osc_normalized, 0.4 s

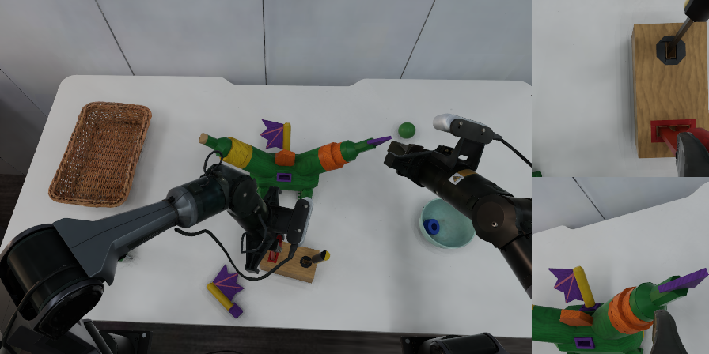R 326 -228 292, 77 29 -56, 3 -91 -42, 36. L 203 -3 145, -10 -33 -94, -96 26 1, 18. Camera -3 -1 855, 44 3 -90, 1 -100 -3

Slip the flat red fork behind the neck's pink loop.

[0.000, 0.000, 0.000, 0.000, 0.000, 0.000, 0.27, 0.000, 0.003, -0.067, 0.000, 0.000, 0.000, 1.00]
